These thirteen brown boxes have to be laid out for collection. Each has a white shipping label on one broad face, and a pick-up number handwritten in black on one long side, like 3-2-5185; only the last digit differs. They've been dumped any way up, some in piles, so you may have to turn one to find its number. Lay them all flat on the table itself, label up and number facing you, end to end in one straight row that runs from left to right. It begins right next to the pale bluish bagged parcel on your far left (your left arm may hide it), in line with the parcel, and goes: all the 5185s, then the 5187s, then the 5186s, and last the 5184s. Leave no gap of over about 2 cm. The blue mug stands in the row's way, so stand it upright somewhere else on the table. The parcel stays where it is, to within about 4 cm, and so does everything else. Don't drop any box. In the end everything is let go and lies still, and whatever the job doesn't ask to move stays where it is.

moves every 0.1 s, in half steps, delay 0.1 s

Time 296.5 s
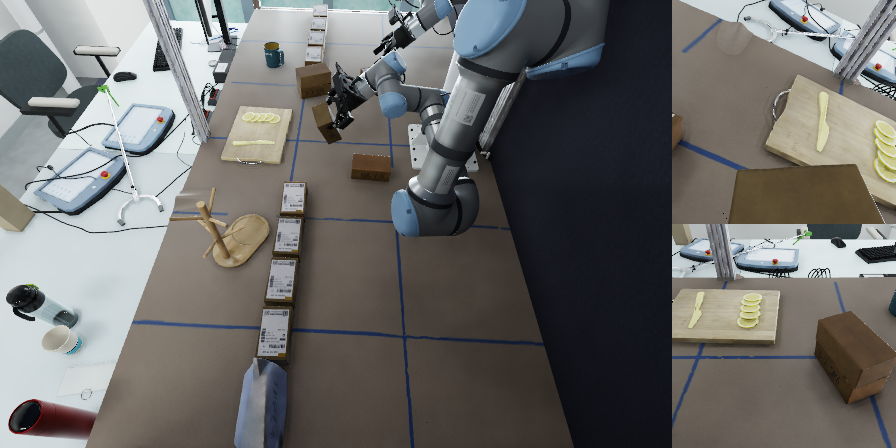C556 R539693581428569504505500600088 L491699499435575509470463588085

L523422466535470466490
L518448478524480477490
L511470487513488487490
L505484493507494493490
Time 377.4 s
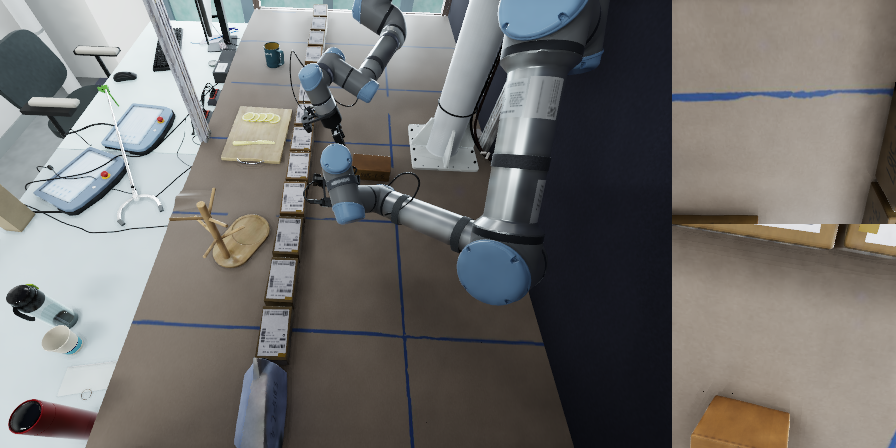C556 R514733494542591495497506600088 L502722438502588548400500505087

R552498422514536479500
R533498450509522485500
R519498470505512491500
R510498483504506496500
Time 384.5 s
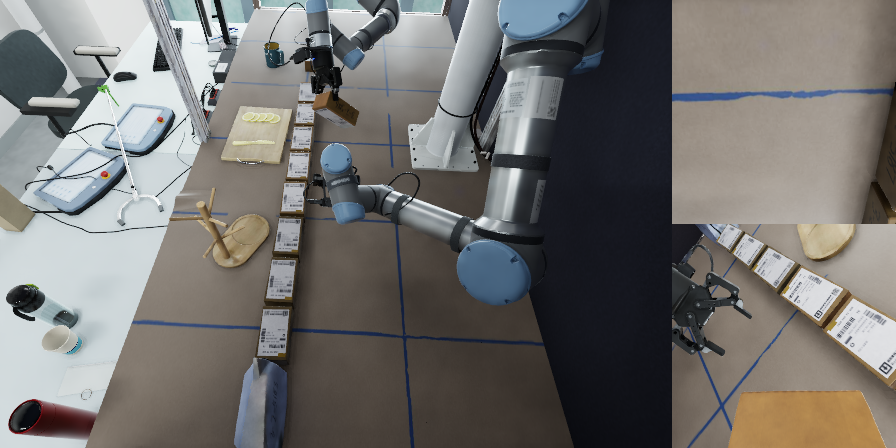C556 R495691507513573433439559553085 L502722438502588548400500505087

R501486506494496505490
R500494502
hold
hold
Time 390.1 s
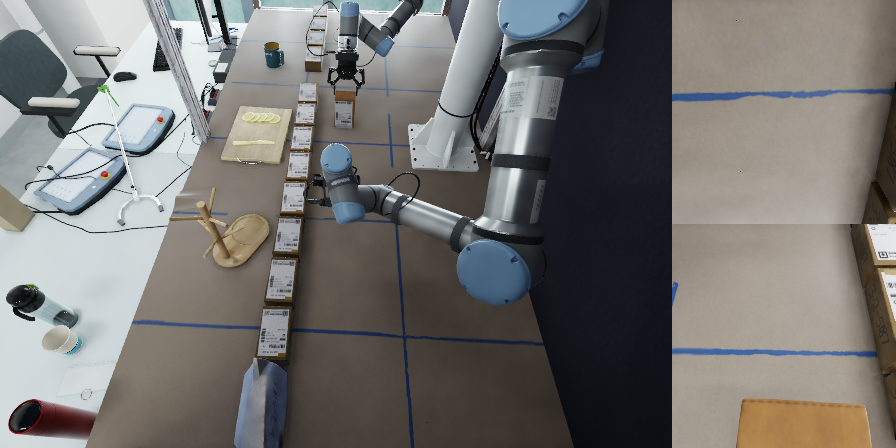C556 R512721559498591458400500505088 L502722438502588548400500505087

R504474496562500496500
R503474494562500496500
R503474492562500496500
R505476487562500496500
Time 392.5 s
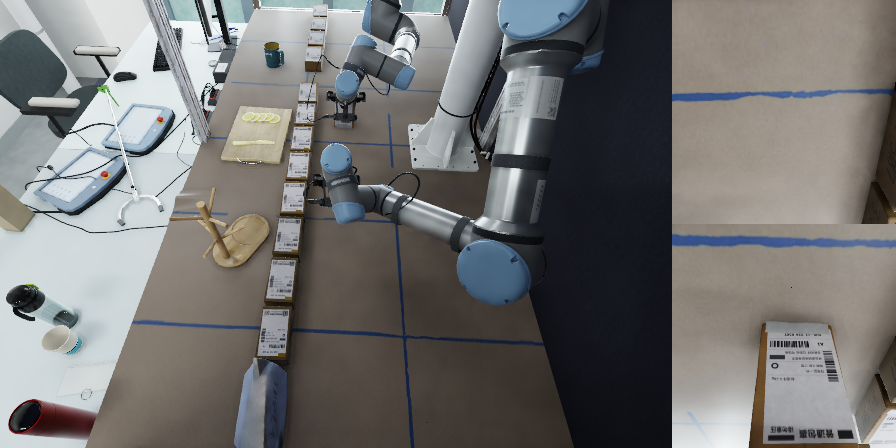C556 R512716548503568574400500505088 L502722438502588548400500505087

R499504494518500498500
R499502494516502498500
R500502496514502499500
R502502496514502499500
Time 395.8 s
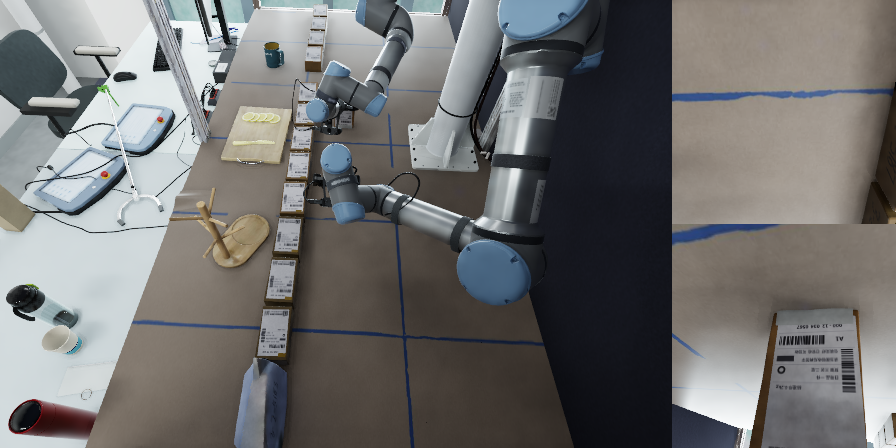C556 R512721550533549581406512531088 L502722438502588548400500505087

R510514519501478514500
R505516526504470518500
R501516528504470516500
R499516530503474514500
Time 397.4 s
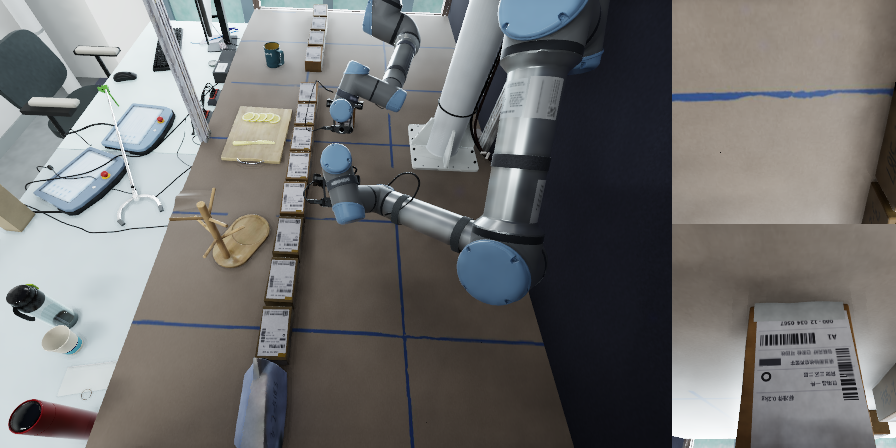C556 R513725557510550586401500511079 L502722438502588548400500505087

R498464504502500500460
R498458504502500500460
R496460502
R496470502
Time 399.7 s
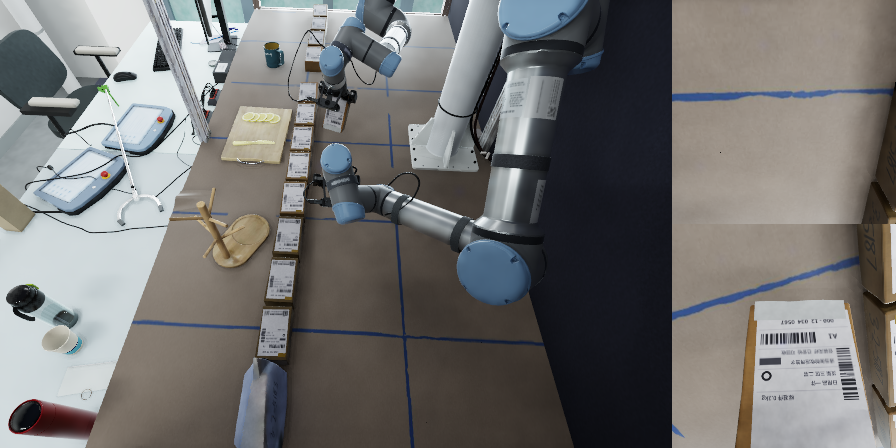C556 R505712542511588547407493536079 L502722438502588548400500505087

R496274384381526520490
R515282412399518514490
R522322441424510508490
R521378466450504505490
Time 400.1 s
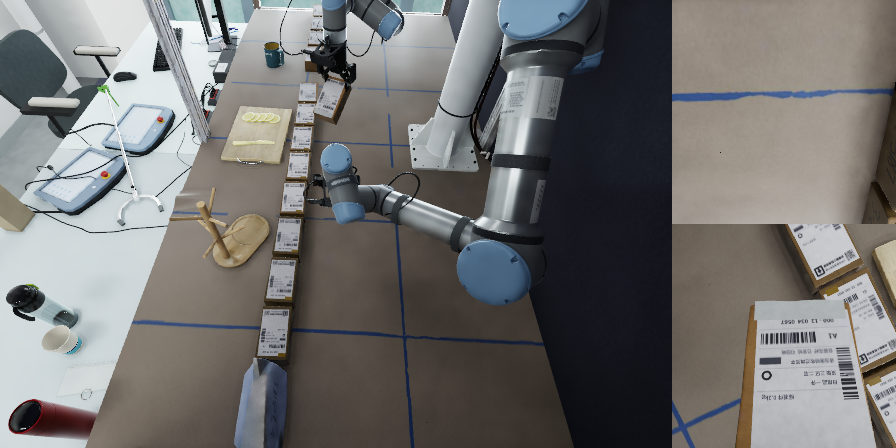C556 R503685526504600493413507549079 L502722438502588548400500505087

R517426484472502503490
R511462493486500501490
R506482497494500501490
R504492500
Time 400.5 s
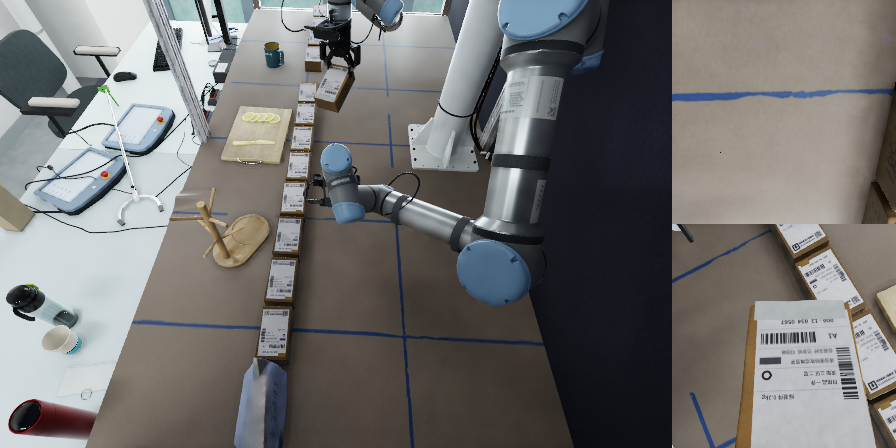C556 R505676523503598481413512548079 L502722438502588548400500505087

hold
hold
hold
R496506504
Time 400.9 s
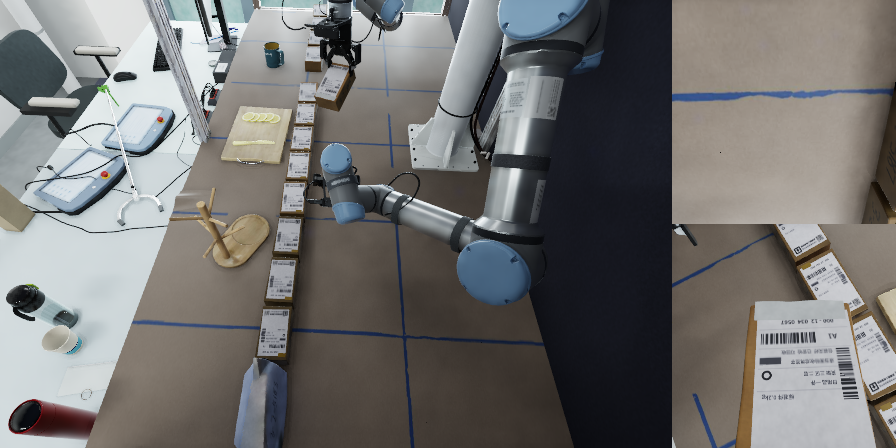C556 R505675523503598481413512548079 L502722438502588548400500505087

R483516510498498500490
R464532522496496500490
R441552536494492501490
R417572557490490503490
R395590579488486503490
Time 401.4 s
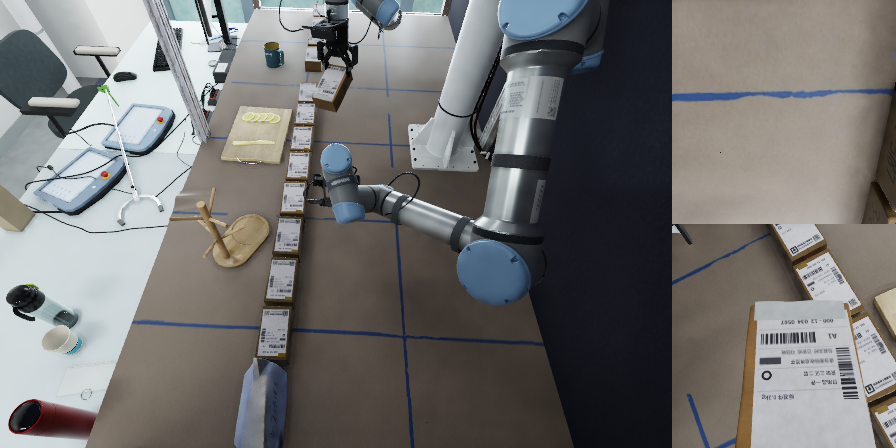C556 R501679526503598478412513546079 L502722438502588548400500505087

R378606607486484505490
R367618638484482506490
R362626671483478508490
R394600641487484507490
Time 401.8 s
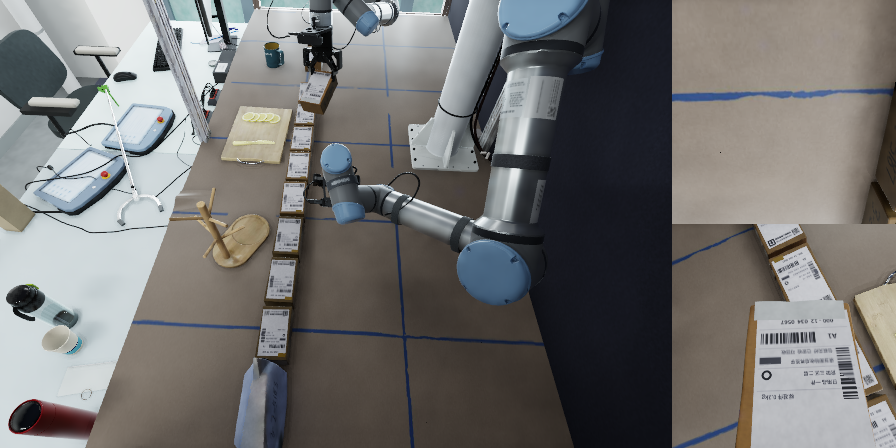C556 R486692539502596473409514539079 L502722438502588548400500505087

R398600667487482507490
R405602694485480510490
R409608734483478512490
R431586694487482509490
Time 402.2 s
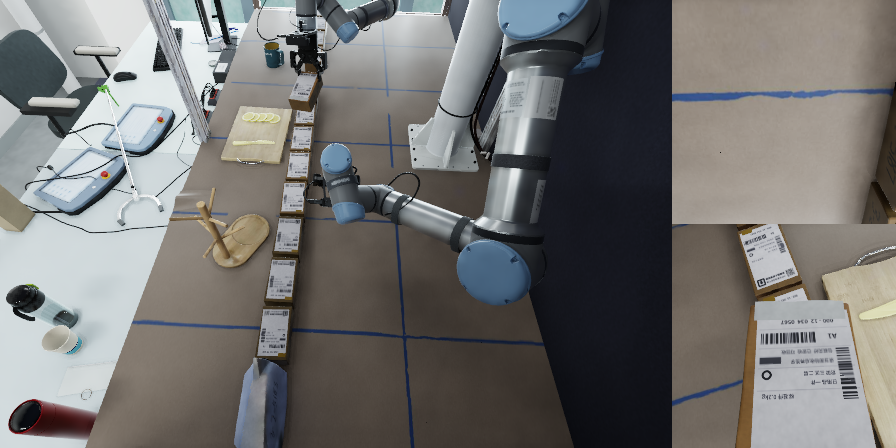C556 R473704561501594467406512531079 L502722438502588548400500505087

R444586719485480510490
R460582737485480512490
R473564692489484509490
R486564717487482511490
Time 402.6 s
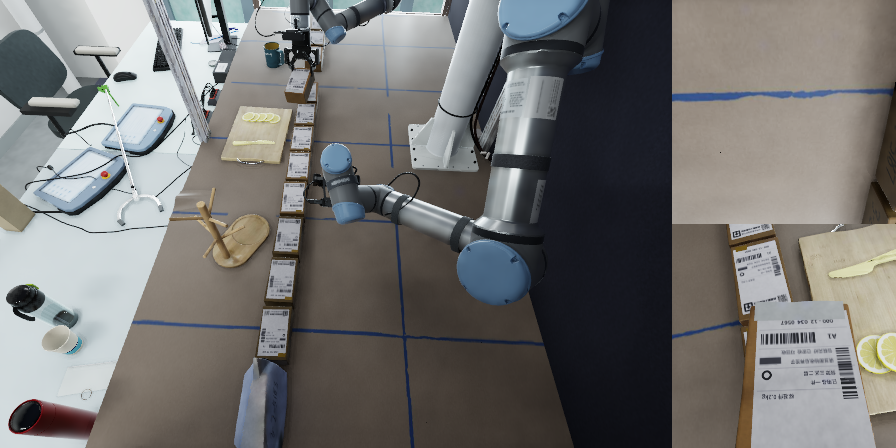C556 R466715587500592461403510522079 L502722438502588548400500505087

R501562729487480511490
R517562750485480514490
R518548697489484511490
R532542696489484511490
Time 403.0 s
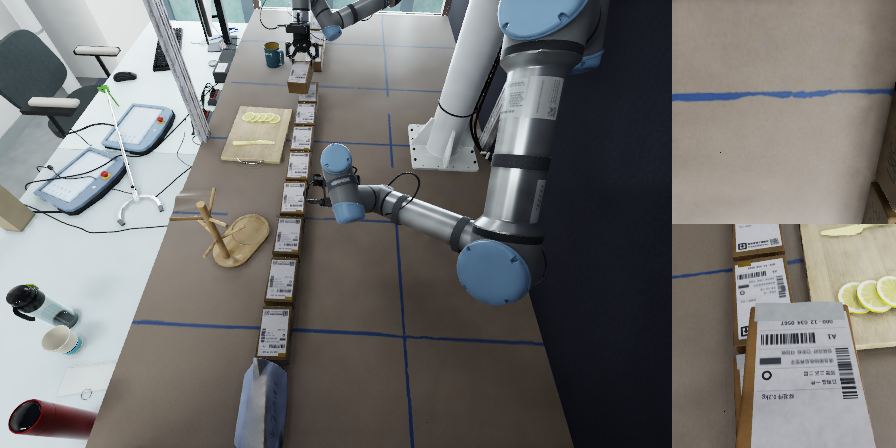C556 R466721610499590456401507515079 L502722438502588548400500505087

R540536683491484511490
R546532674491486511490
R545528652493488509490
R538522617495490507490
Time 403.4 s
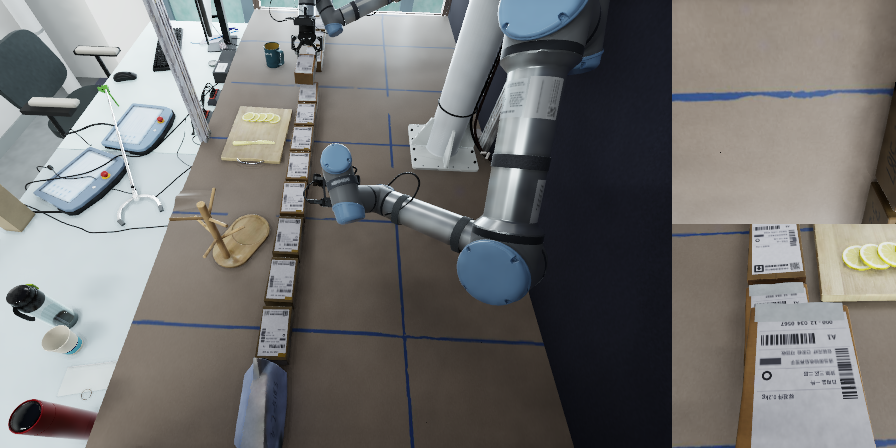C556 R471726635498588452400502508079 L502722438502588548400500505087

R526514576496494504490
R515510545
R508506523
R503504512
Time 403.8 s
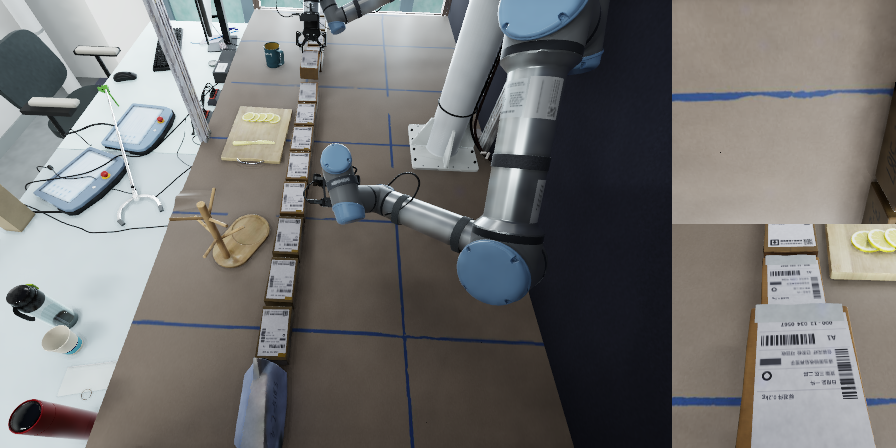C556 R474727644498587450400500505079 L502722438502588548400500505087

R501504506
R500502504
hold
hold
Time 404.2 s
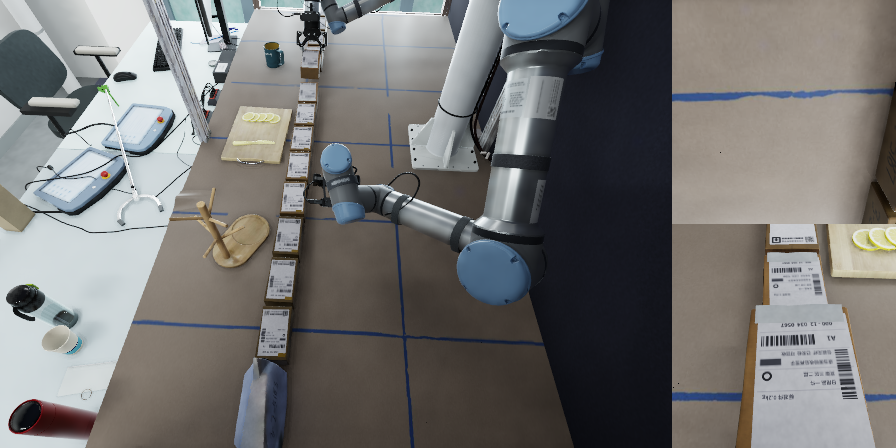C556 R474727645497587450400500505079 L502722438502588548400500505087

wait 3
R500512500
R500524500
R500536498
R500544496
R500548496
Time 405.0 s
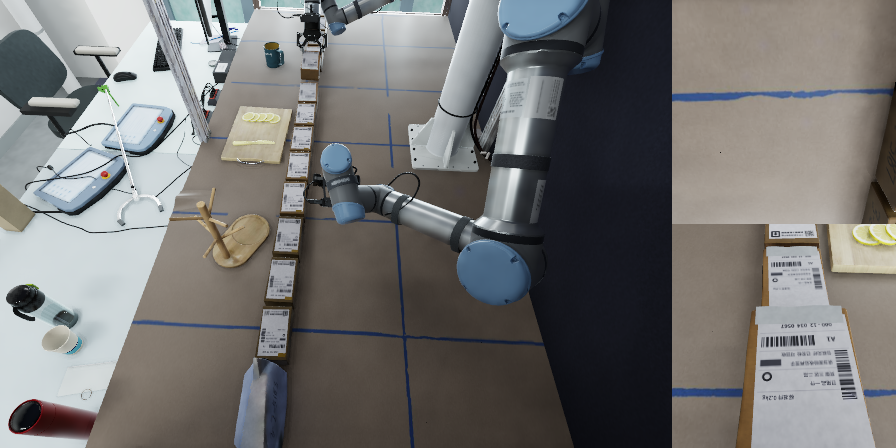C556 R474730645497587451400500506079 L502722438502588548400500505087

R500536496
R500538496
R500538496
R500542496
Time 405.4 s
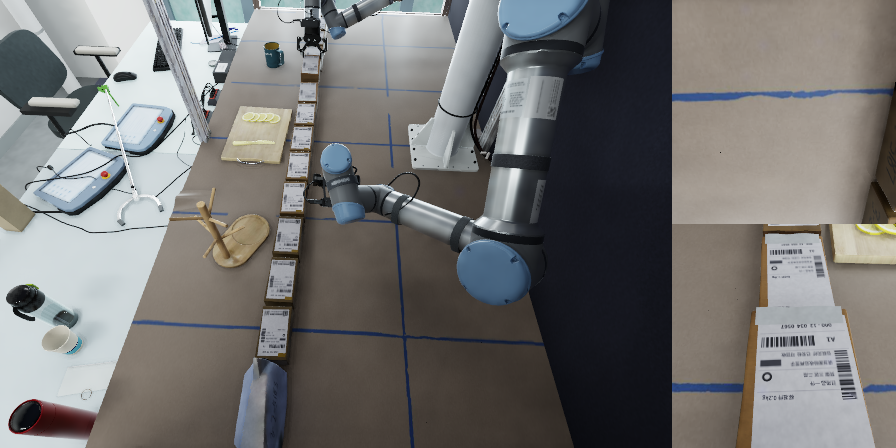C556 R474735645497587451400500506079 L502722438502588548400500505087

R500546496
R500548496
R500538496
R502534496
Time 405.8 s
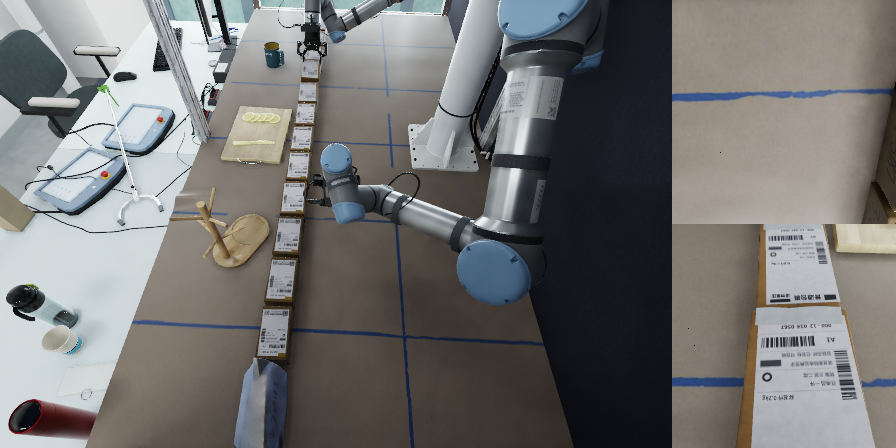C556 R474740645497587451400500506079 L502722438502588548400500505087

R502532496
R501528494
R501524494
R499518494
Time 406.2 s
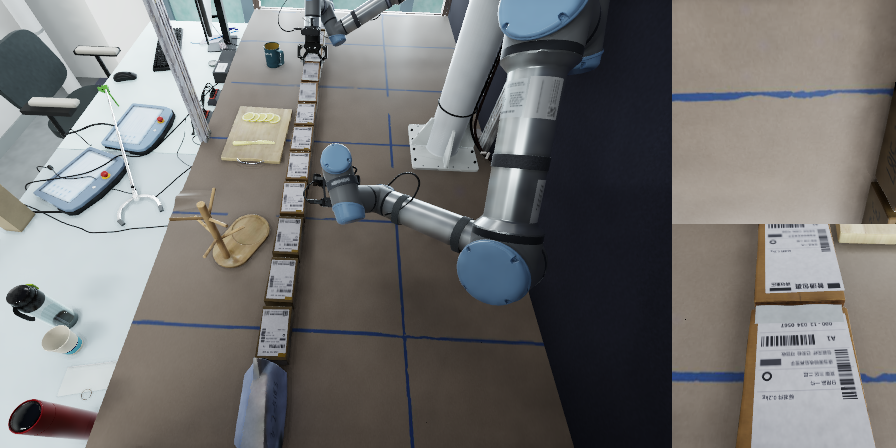C556 R474744645497587451400500506079 L502722438502588548400500505087

R500512496
R500506496500500500514
R500504496500500500509
R502502498500500500509
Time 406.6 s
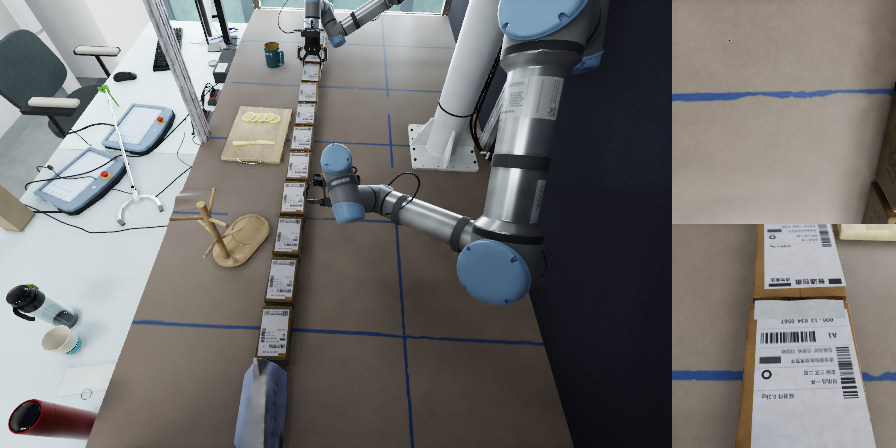C556 R474745645497587450400500505079 L502722438502588548400500505087

R502502498500500500509
R502492504500500500509
R503480510
R502470516
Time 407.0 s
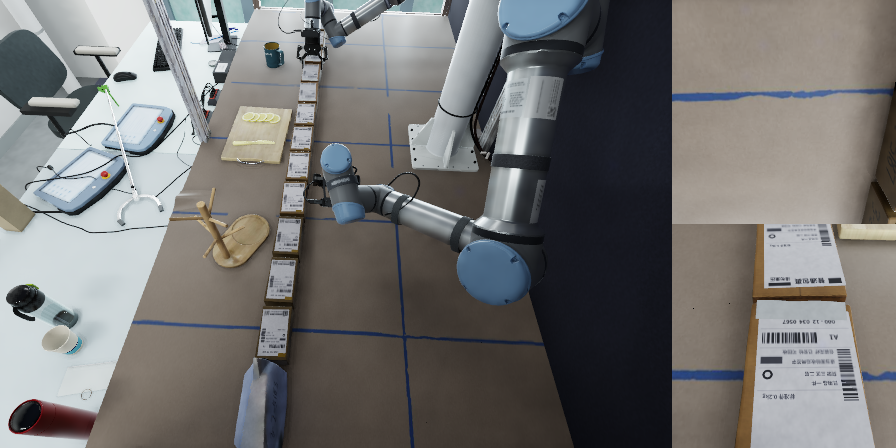C556 R474745645497587451400500506088 L502722438502588548400500505087

R500460520
R500458522
R500456522
R500456524
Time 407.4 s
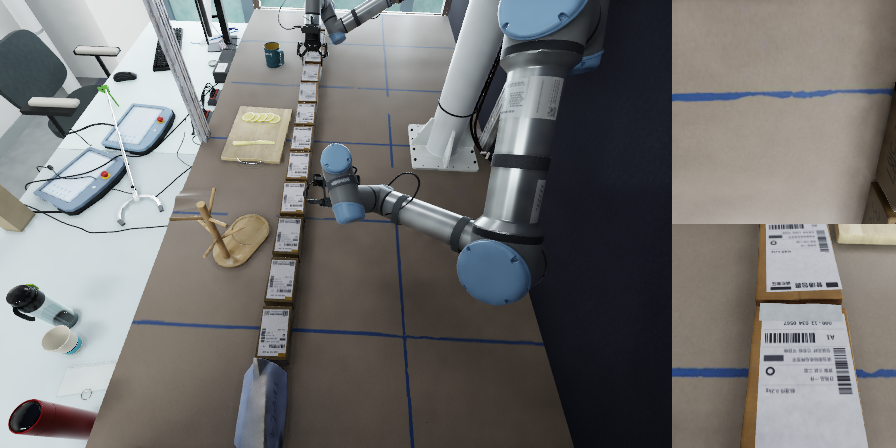C556 R475740648497587451400500506088 L502722438502588548400500505087

R500454524
R502466518
R501476512
R501486506
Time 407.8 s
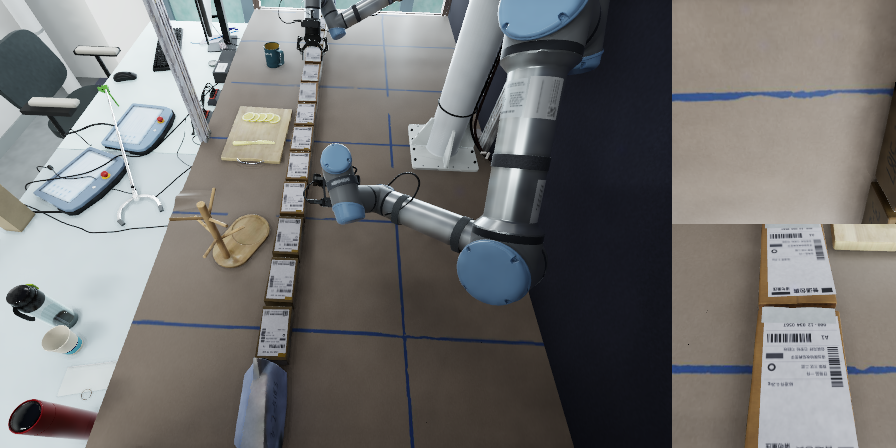C556 R475736650497587451400500506088 L502722438502588548400500505087

R500492504
R500494502
hold
hold
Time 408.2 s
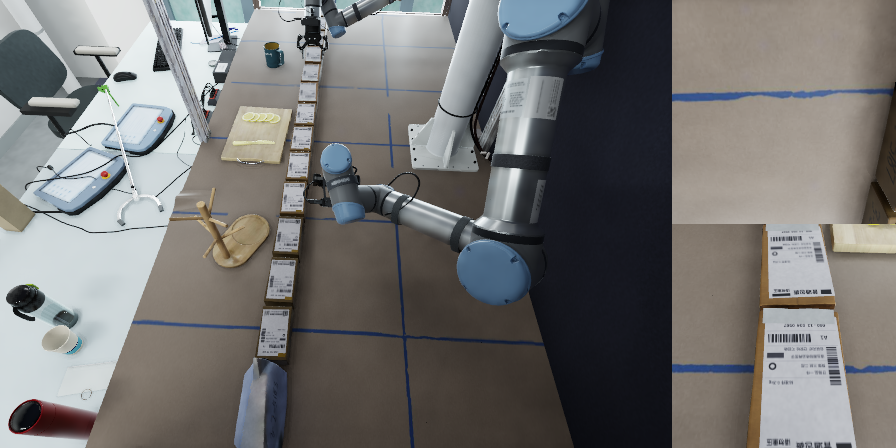C556 R475735651497587450400500506088 L502722438502588548400500505087

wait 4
R510498499
R536488500
R575470503
R617450502
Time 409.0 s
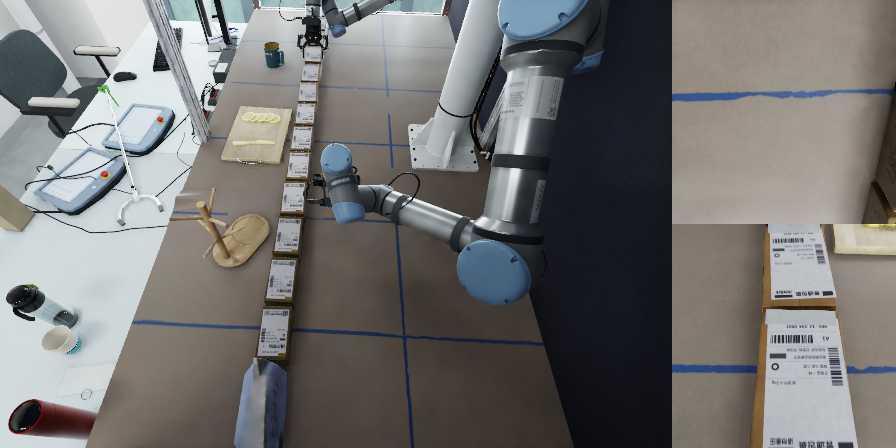C556 R477734651497587450400500505088 L502722438502588548400500505087

R655428499
R678408492
R684396488
R669398483
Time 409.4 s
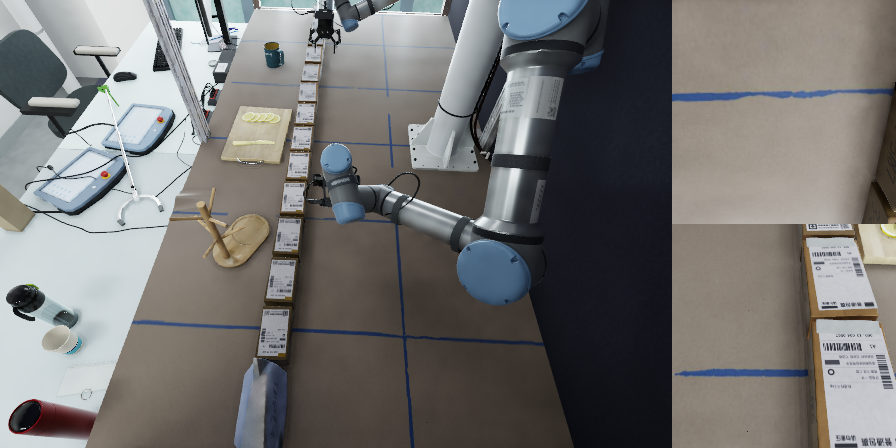C556 R493726651497587450400500505088 L502722438502588548400500505087

R635414482
R591440487
R555464490
R530482495
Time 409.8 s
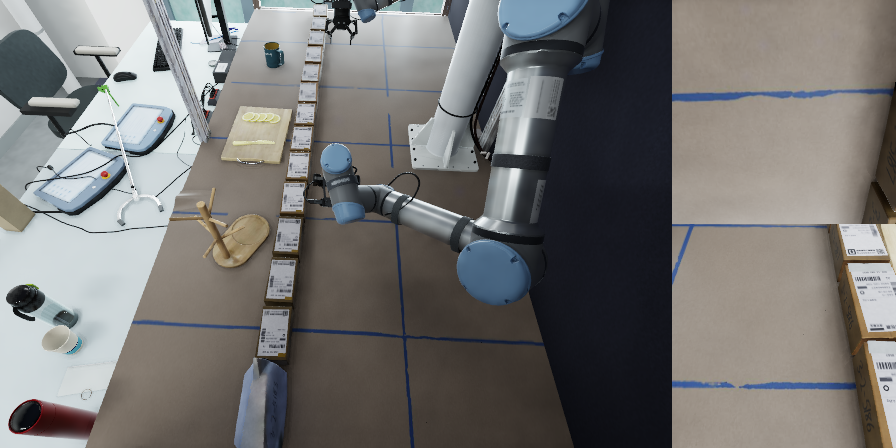C556 R511715649497587450400500505088 L502722438502588548400500505087

R514492497
R506496497
R504498500
R502500500
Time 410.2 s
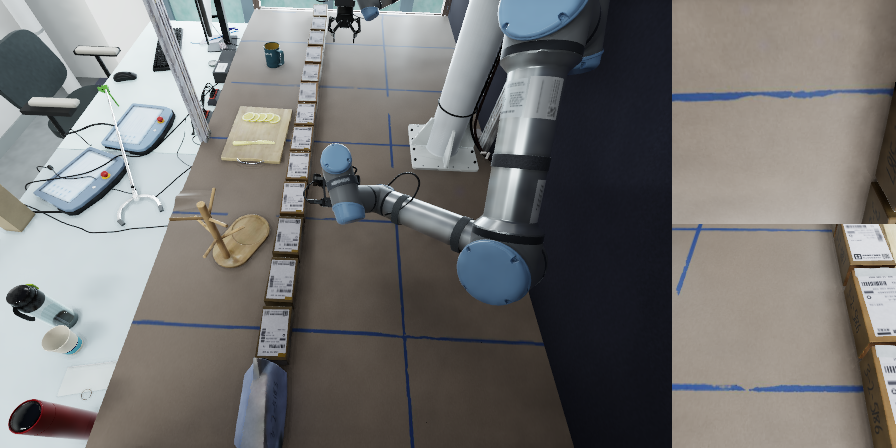C556 R512714649497587450400500505088 L502722438502588548400500505087

hold
hold
hold
hold
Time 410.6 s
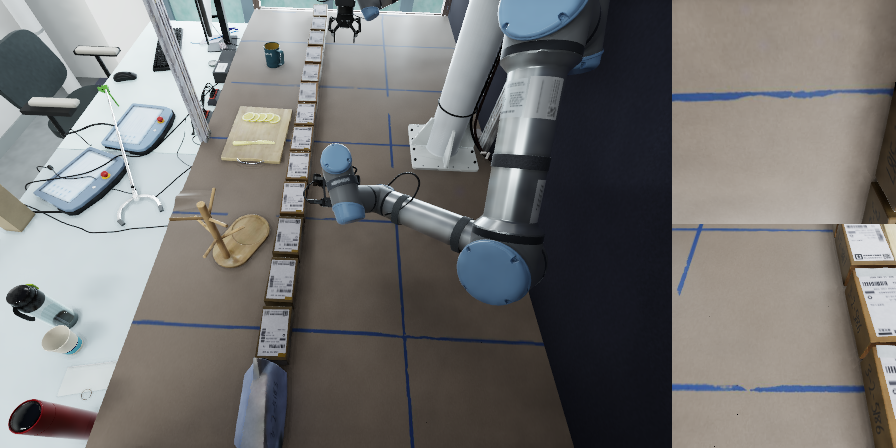C556 R512714649497587450400500505088 L502722438502588548400500505087

hold
hold
hold
hold
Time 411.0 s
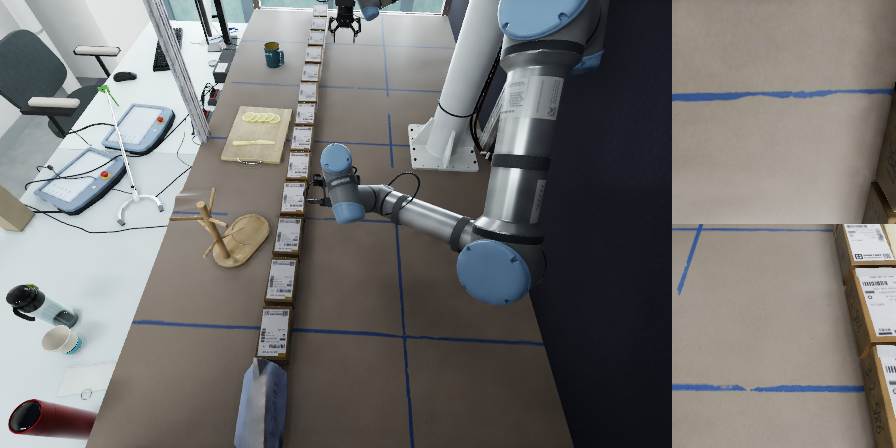C556 R512714649497587450400500505088 L502722438502588548400500505087

hold
hold
hold
hold
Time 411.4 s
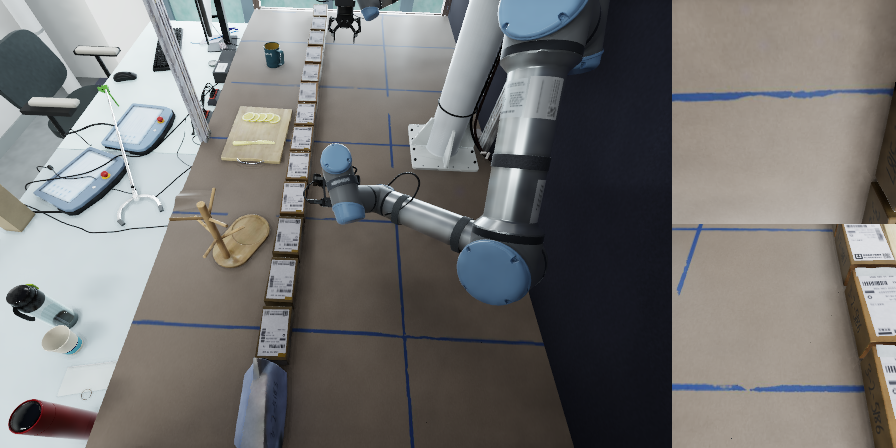C556 R512714649497587450400500505088 L502722438502588548400500505087

done
